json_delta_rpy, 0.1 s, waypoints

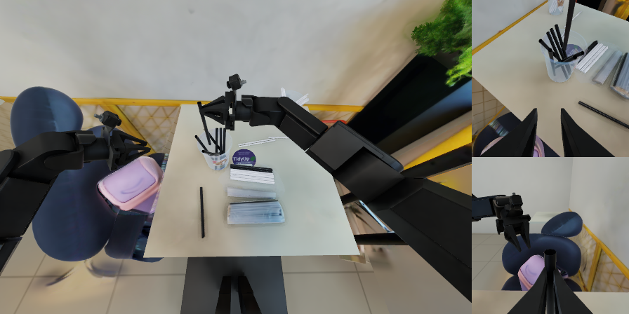R 553 111 342, -2 100 1, 100 2 1, 6. L 470 291 270, 48 -62 -62, -79 -61 -1, 25. Base. Camera 219 25 654, 50 -2 -87, 0 -100 3

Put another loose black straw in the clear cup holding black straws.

{"right": {"position": {"x": 0.0, "y": 0.0, "z": -20.0}, "rotation": {"roll": -0.3, "pitch": 0.0, "yaw": 0.6}, "grip": 0.00}, "left": {"position": {"x": 0.5, "y": 0.8, "z": 0.8}, "rotation": {"roll": 0.8, "pitch": -0.4, "yaw": 0.1}, "grip": 0.26}, "base": {"forward": 0.0, "left": 0.0, "turn_left": 0.1}}
